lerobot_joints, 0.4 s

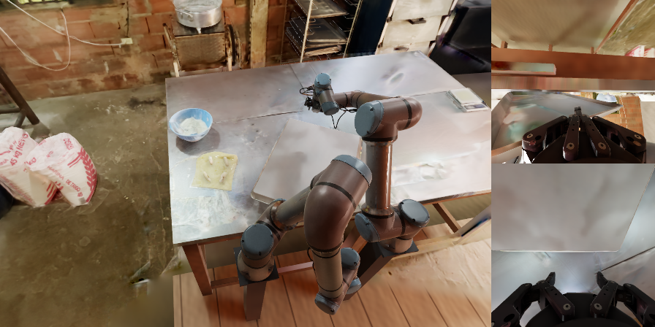R joints 92 -57 86 -140 -103 33, 756 -215 129, 35 -23 -91, 55 84 0, 88. L joints -47 -66 138 -83 -54 -173, 119 27 53, 98 10 -14, -10 99 0, 1. Camera -418 432 1167, 63 -12 -76, -19 -98 0
{"right_j1.pos": 92.2, "right_j2.pos": -56.8, "right_j3.pos": 86.3, "right_j4.pos": -140.0, "right_j5.pos": -103.4, "right_j6.pos": 33.1, "right_grip.pos": 100, "left_j1.pos": -47.5, "left_j2.pos": -66.0, "left_j3.pos": 137.9, "left_j4.pos": -82.6, "left_j5.pos": -54.2, "left_j6.pos": -173.0, "left_grip.pos": 1}

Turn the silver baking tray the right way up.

{"right_j1.pos": 91.3, "right_j2.pos": -59.5, "right_j3.pos": 86.6, "right_j4.pos": -138.1, "right_j5.pos": -103.1, "right_j6.pos": 32.2, "right_grip.pos": 100, "left_j1.pos": -47.2, "left_j2.pos": -69.6, "left_j3.pos": 137.5, "left_j4.pos": -78.6, "left_j5.pos": -53.9, "left_j6.pos": -172.9, "left_grip.pos": 0}
